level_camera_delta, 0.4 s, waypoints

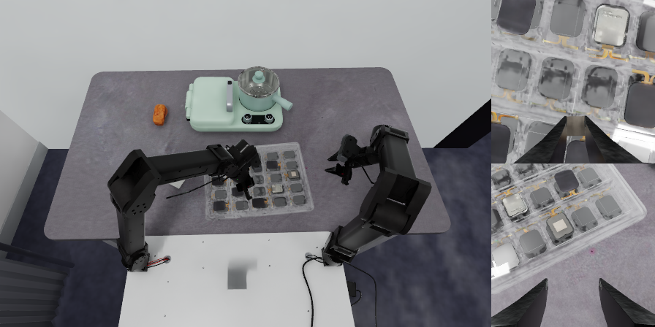R 296 795 430, -56 80 21, 36 2 93, 43. L 25 865 397, 37 92 12, 30 1 -95, 15. Camera 916, 1 88 48, 100 -2 0

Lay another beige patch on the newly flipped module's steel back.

R499496503503500501501 L546494494500513498495
